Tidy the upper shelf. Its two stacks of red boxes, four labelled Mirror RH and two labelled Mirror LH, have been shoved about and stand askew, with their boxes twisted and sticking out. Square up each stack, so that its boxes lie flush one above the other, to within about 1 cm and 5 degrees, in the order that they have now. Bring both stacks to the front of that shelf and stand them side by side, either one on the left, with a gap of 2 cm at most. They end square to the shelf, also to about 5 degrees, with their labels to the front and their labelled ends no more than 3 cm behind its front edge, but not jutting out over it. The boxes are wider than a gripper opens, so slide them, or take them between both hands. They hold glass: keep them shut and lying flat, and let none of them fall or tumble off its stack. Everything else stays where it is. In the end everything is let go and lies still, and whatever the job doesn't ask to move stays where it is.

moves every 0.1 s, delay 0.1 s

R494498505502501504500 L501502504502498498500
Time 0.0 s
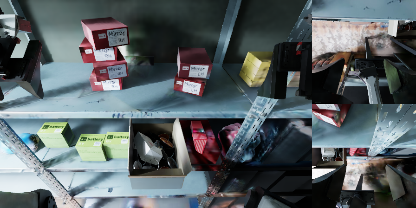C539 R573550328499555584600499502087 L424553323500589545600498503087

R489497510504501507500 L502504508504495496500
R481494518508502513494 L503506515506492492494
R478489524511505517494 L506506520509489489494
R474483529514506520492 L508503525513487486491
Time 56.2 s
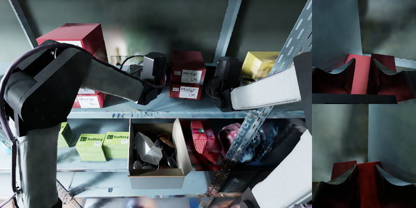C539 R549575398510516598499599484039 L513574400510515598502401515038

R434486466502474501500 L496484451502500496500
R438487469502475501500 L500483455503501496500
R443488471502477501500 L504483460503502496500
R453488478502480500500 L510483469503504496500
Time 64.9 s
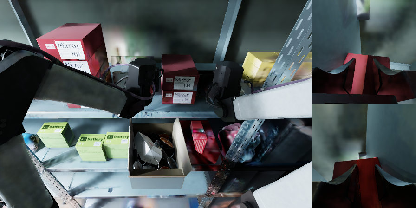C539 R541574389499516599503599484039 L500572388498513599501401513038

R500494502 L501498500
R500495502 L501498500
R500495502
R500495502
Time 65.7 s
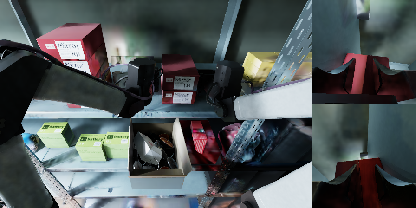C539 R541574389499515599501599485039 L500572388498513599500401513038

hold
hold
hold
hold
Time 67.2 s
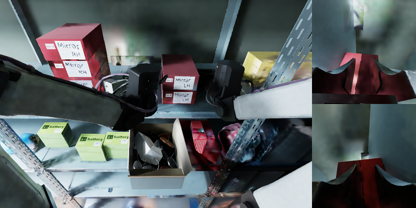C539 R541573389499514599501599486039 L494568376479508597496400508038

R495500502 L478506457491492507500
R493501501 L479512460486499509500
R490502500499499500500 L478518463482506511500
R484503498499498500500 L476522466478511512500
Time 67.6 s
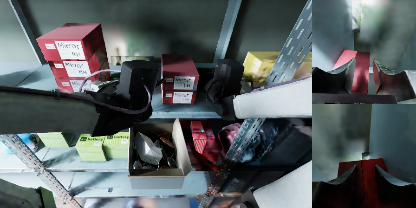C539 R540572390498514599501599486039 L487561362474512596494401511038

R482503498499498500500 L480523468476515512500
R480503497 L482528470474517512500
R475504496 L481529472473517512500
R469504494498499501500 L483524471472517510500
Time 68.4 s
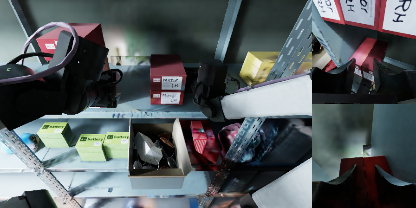C539 R529571388498512599501599488039 L473562347496545589506411545038

R458507492497502500500 L484518466469513503500
R459506493497502500500 L481516465469512502511
R458508492497502500500 L479513466469512501511
R458510492496502500500 L475512469471511500514
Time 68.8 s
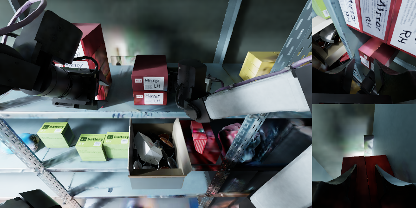C539 R513570386498511599500599489039 L464563340502568573509427568045

R458512491496502499500 L474513471472512499508
R458512491496501499500 L473511475477512499512
R458513490496501498500 L473508479482513499508
R463514491495501498500 L472502483489513500512
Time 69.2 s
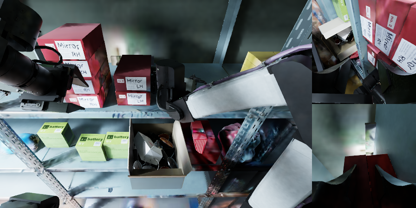C539 R500569384499510599498599490039 L450564334503581558507442581061

R467514491495501497500 L471499487494512500508
R479515493495501497500 L483497490497512500505
R484516494495501497500 L485495490501510501509
R486517494495500496500 L486494490503509502508
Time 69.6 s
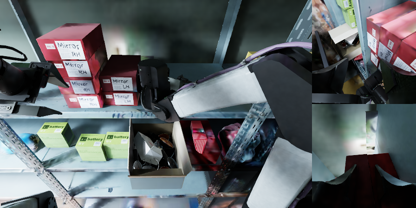C539 R491568383499510599497599490039 L438564332503584555507445583071

R487517494495500496500 L486494492503506502505
R489517494495499496500 L490492489505505502508
R490517493495498496500 L495492487506506502508
R489517493495498496500 L498494488504505501505
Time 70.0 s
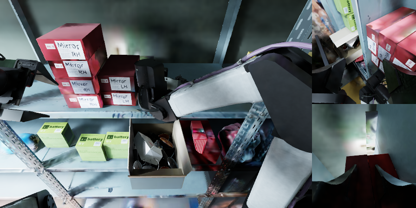C539 R490568384501510599497599490039 L432562330501580560510441580084

R494517495495500496500 L503498492501506500500
R498518497495501496500 L507504497498506498500
R499517497495501496500 L506505498497505498500
R501517497496499496500 L505505498496504498500
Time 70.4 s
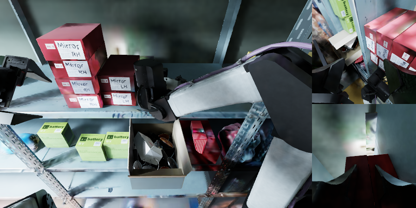C539 R490568383503511599497599489039 L430559328500577564513437576086

R503516498496498496500 L505506498496504498500
R506516499496497496500 L504505499497503498500
R509516499496496495500 L503503499498502498500
R509516498496494495500 L502502500
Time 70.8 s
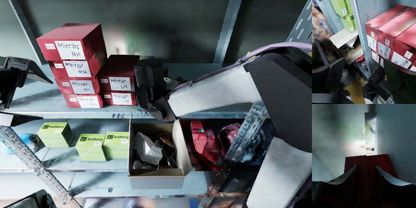C539 R490569384502511599497599489039 L431560327502578563514437577086

R509515497497496496500
R509509497498498496500
R508504496499499497500
R508503496499500497500
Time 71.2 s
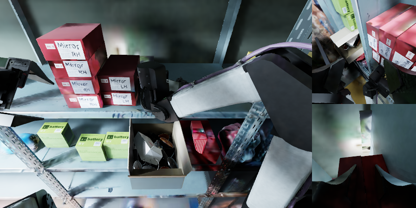C539 R490572384498514599498599486039 L432560327503578562514438577086

R509503497499500497500
R509503497499500497500
R509502497
R506498498
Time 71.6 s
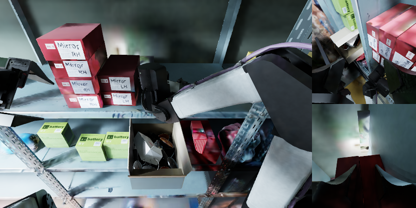C539 R491573384498515599500599485039 L432560327503578562514438577086

R503497498
R501498499
hold
R500503500
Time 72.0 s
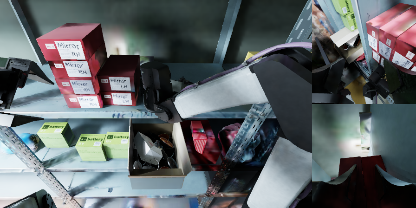C539 R492572383498514599500599486039 L432560327503578562514438577086

R501503500
R501503500
R500502500
hold
hold
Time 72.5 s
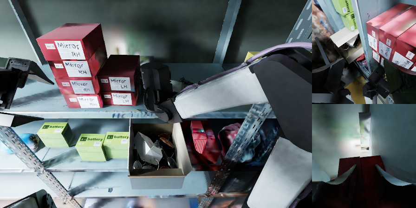C539 R492572383498515599501599485039 L432560327503578562514438577086

hold
hold
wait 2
R502499507501496500500
R503498513501492501500
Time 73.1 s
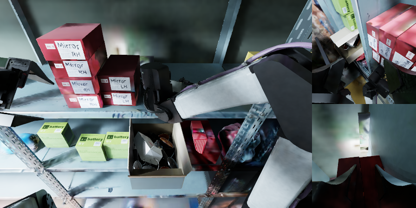C539 R493573383498515599501599485039 L432560327503578562514438577086

R505497521501485501500
R502496525502480502500
R494494526503474502500
R485492526504470503500
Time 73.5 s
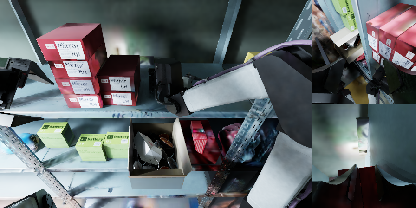C539 R499574391488518598503598483039 L432560327503578562514438577086

R474491526505468502500
R468492524505467502500
R465494520506466501500
R466496517505466501500
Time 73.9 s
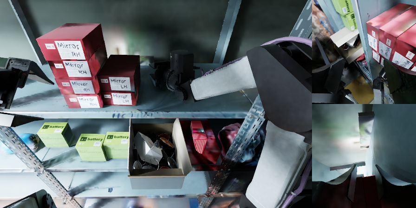C539 R497572400464517592505599484039 L432560327503578562514438577086

R466499514505468500500
R467502510504470500500
R469508505503474499500
R472512502502478499500
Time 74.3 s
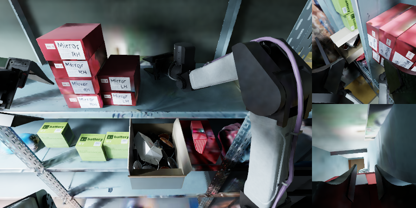C539 R489569406440511579506599491039 L432560327503578562514438577086

R478513498501485499500
R482513496500490499500
R486511495500494499500
R486510496500496499500
